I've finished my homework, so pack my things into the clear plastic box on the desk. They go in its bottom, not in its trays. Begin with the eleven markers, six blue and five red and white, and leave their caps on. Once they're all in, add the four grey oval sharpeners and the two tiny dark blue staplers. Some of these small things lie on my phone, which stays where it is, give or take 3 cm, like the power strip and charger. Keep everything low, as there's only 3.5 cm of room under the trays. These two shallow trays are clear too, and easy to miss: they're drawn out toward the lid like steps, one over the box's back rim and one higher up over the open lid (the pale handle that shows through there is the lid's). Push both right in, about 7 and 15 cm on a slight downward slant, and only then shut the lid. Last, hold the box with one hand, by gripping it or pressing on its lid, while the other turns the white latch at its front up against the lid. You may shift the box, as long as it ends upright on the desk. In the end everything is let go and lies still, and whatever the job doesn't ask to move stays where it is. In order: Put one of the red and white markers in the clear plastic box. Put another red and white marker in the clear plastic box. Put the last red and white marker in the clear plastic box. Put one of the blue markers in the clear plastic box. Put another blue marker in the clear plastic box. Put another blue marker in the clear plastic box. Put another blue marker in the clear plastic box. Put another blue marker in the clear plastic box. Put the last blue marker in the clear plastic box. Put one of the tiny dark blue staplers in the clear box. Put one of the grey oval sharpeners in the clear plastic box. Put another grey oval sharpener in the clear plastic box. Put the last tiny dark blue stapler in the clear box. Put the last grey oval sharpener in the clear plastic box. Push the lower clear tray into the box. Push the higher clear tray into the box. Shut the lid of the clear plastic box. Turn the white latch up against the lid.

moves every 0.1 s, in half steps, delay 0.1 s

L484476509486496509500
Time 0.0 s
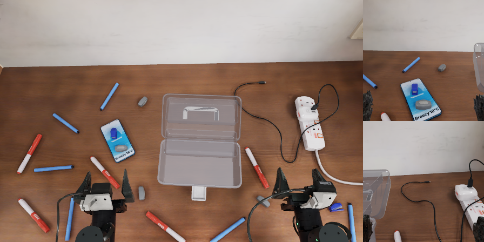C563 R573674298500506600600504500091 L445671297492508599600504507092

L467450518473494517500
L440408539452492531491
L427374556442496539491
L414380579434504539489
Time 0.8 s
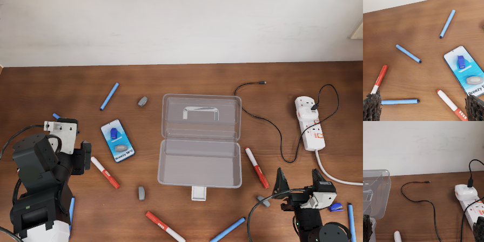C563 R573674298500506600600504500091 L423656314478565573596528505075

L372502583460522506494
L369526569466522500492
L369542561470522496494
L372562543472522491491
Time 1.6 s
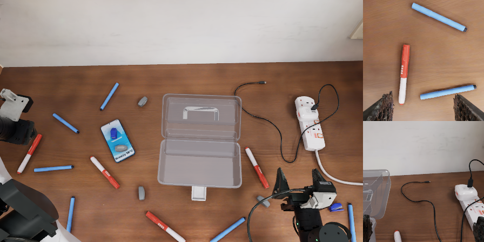C563 R573674298500506600600504500091 L377679331495595531597512481053

L402598493493516482495
L424578496495516486495
L440562499499514490500
L466528506504510496500
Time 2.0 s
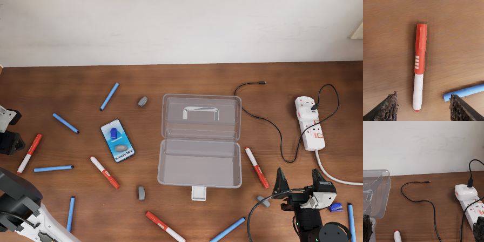C563 R573674298500506600600504500091 L362696328506597522597499476046

L482506509508508500500
L493494510508506500500
L494494508508504500500
L494494508508504500500
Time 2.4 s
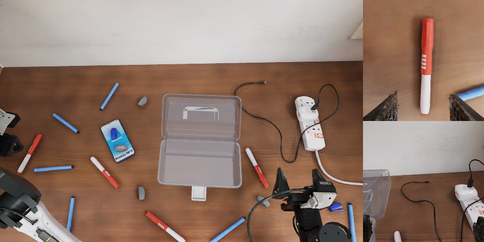C563 R573674298500506600600504500091 L359699328507597521596498473045

L496500504506502498500
L496500502
L496500502
L496502502
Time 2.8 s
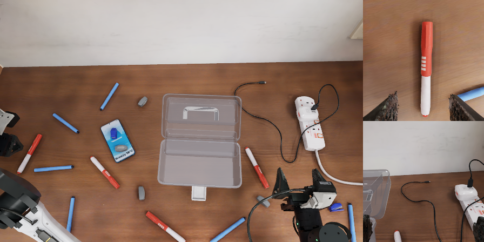C563 R573674298500506600600504500091 L360698329509597523596498472045

hold
hold
hold
hold
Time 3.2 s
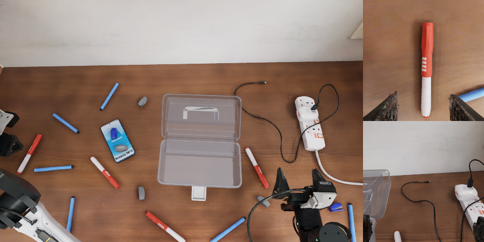C563 R573674298500506600600504500091 L359698329509597524596498472045

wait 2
L502530498
L504560494
L517586483496498496500
L517574483
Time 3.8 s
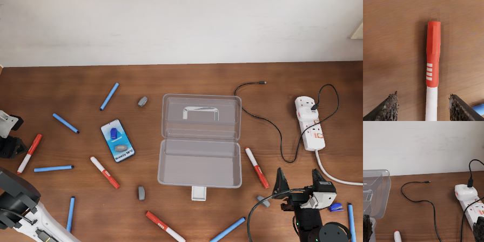C563 R573674298500506600600504500091 L359709329509597524596498472045

L514546495
L510528503
L500500500500500500500
L500500500500500500500
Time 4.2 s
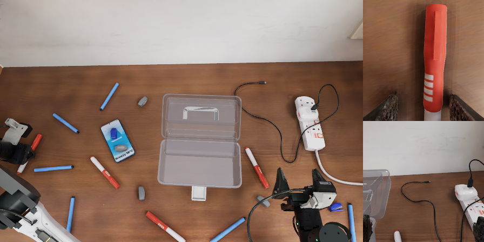C563 R573674298500506600600504500091 L359719329509597524596498473045

L500490498
L498490500
L498492500
L500494498
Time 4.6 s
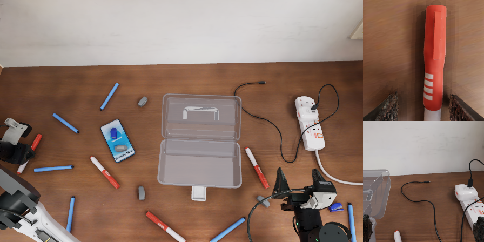C563 R573674298500506600600504500091 L359718329509597524596498473045

L500494498
L500494498
L508494498500500502482
L516492495498500502482
L518494493498500502465
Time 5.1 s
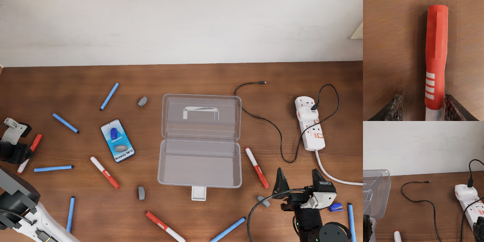C563 R573674298500506600600504500091 L359718329509597524596498473032

L516488495498500502473
L514488497498500502486
L512488497498500502486
L512488497498500502486
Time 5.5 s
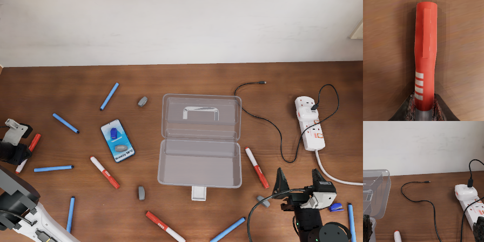C563 R573674298500506600600504500091 L359719329509597524596498473015

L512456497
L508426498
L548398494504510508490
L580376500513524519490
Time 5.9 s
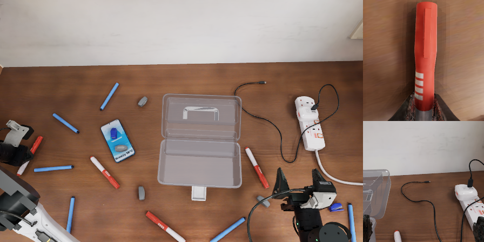C563 R573674298500506600600504500091 L363716326513597521596494473015

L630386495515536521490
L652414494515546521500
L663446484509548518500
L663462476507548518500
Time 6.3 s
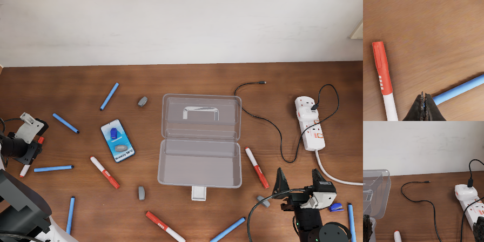C563 R573674298500506600600504500091 L384700324508596527590505456000

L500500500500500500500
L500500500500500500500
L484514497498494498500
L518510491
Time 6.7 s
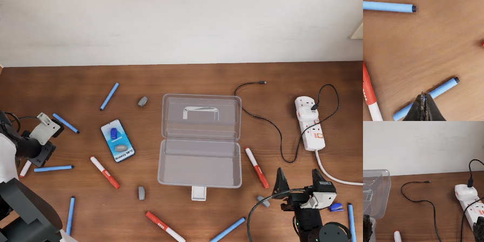C563 R573674298500506600600504500091 L393696324507595529585509449000

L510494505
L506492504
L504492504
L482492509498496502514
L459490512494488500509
